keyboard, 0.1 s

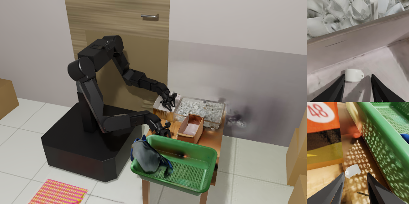R 93 1222 1340, 57 56 -60, -65 -15 -75, 39. L 140 1233 1718, 48 78 -41, -64 0 -77, 43. Camera 1249, 0 56 83, 100 0 0

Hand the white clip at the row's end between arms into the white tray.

R> d1 f1 s1 L> a1 z2
